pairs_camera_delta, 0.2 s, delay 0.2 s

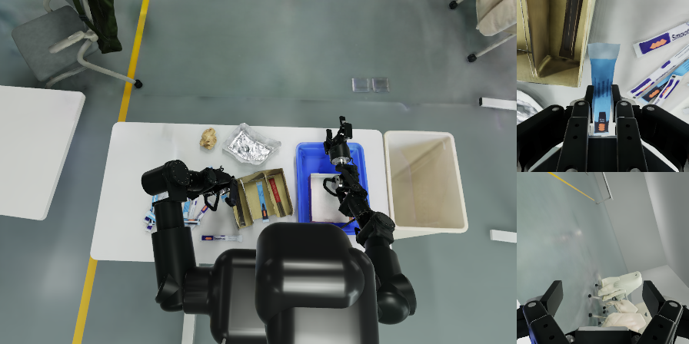R 292 -186 1255, -2 -90 43, 36 -41 -84, 87. L -148 63 1264, -10 12 99, -88 45 -15, 20. Camera 1351, 0 -30 -95

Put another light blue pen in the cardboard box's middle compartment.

L: position x=+128 y=+43 z=-4 rotation rx=-3.2 ry=+7.1 rz=+10.8 grip=-20
